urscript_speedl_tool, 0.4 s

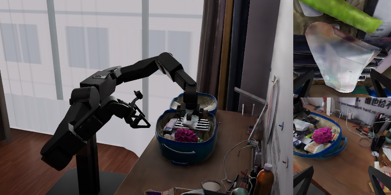R -7 558 1231, 82 54 20, 24 -1 -97, 99. L 241 703 1565, 5 96 27, -98 0 19, 99. Base. Camera 827, 0 34 94, 100 0 0

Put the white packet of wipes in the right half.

speedl(in_tool([0.000, 0.000, 0.000, 0.00, 0.00, 0.00]), a=5) # right
rq_move(3) # right
speedl(in_tool([-0.011, 0.033, -0.104, 0.09, 0.10, -0.15]), a=5) # left
rq_move(1) # left
set_base([0.000, 0.000, 0.000])
